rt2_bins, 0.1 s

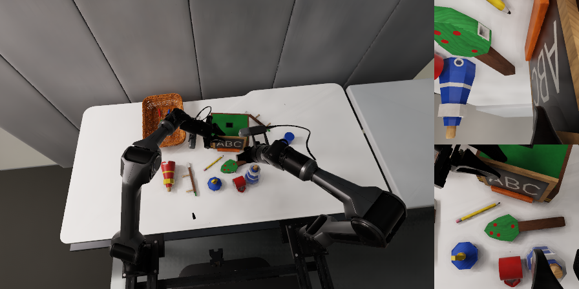R 282 -121 213, 48 15 -87, 17 -98 -8, 28. L 410 -30 108, -11 -76 -64, 99 -14 0, 26. Camera -80 21 982, 47 -3 -88, -9 -100 -1

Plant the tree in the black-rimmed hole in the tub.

0 125 110 125 122 132 119 180 128 132 130 128 127 128 189
